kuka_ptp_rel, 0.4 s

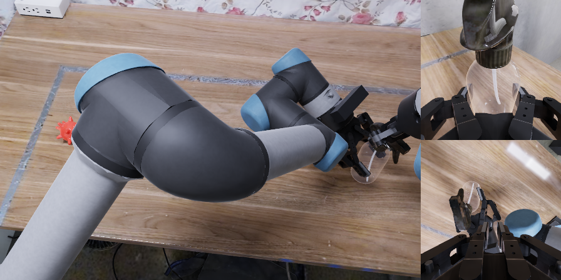R joints -207 -104 121 -116 -74 121, 455 -258 242, 25 18 -95, -54 84 1, 15. L joints -221 -39 80 -139 -152 81, 508 -299 71, -52 -71 -47, -80 60 -1, 56. Camera 13 8 877, 54 5 -84, 10 -99 0

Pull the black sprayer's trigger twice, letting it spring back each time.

R: PTP_REL {A1 0.00, A2 0.00, A3 0.01, A4 -0.07, A5 0.00, A6 0.00}
R: GRIP(78.2)
L: PTP_REL {A1 0.00, A2 0.66, A3 -0.03, A4 -0.61, A5 0.01, A6 0.01}
L: GRIP(16.2)
